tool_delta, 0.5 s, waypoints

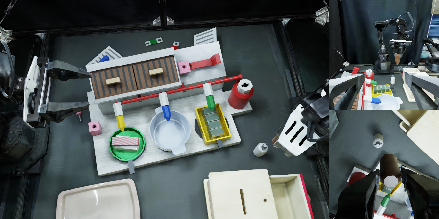R 257 584 202, 0 100 0, -71 0 -70, 28. L -175 497 279, 100 -3 4, 4 -1 -100, 63. Camera 805, -2 91 42, 100 2 0

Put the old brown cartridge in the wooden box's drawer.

R581550528500500469472 L500500500500500500500
